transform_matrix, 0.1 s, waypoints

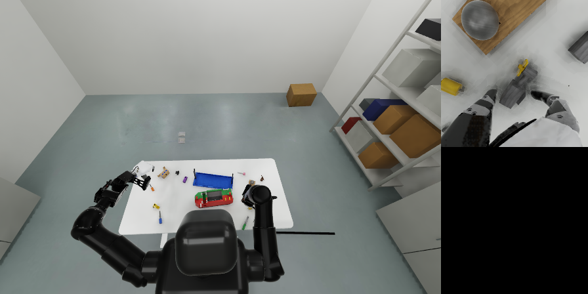R 371 -347 9, -2 6 -100, 51 -86 -6, 41, tips 0 119 195, 1 177 211, -15 121 160, -37 126 155, -59 132 151. L 512 375 184, 19 -9 -98, 89 -41 21, 30, tips 5 104 200, 7 168 213, 18 115 159, 40 119 155, 62 123 151. Camera -51 -45 1141, 63 -3 -77, -3 -100 2
right matrix: 0.861 0.507 -0.025 0.371 0.508 -0.860 0.056 -0.347 0.007 -0.061 -0.998 0.009; gripper: 0.041; thumb: 0.000 0.119 0.195; index: 0.001 0.177 0.211; middle: -0.015 0.121 0.160; ring: -0.037 0.126 0.155; little: -0.059 0.132 0.151
left matrix: 0.419 0.888 0.187 0.512 0.908 -0.410 -0.086 0.375 0.001 0.206 -0.979 0.184; gripper: 0.030; thumb: 0.005 0.104 0.200; index: 0.007 0.168 0.213; middle: 0.018 0.115 0.159; ring: 0.040 0.119 0.155; little: 0.062 0.123 0.151

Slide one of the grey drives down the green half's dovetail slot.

right matrix: 0.859 0.511 -0.026 0.371 0.512 -0.857 0.062 -0.348 0.009 -0.066 -0.998 0.008; gripper: 0.000; thumb: -0.001 0.127 0.192; index: 0.000 0.170 0.211
left matrix: 0.421 0.887 0.187 0.512 0.907 -0.412 -0.087 0.375 0.000 0.206 -0.979 0.185; gripper: 0.036
